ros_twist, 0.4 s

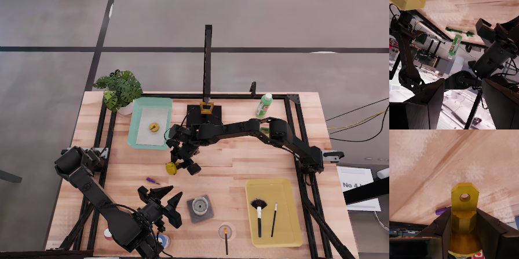R -14 112 52, -43 52 -74, -78 -63 1, 22. L -149 87 229, 68 -65 -34, 54 76 -36, 40. Camera -296 12 1025, 43 2 -90, 1 -100 -1

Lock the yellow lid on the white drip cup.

right_twist: {linear: {x: 0.007, y: -0.004, z: 0.012}, angular: {x: 0.00, y: 0.00, z: 0.00}}
right_gripper: {position: 0.009}
left_twist: {linear: {x: 0.000, y: 0.000, z: 0.000}, angular: {x: 0.00, y: 0.00, z: 0.00}}
left_gripper: {position: 0.040}
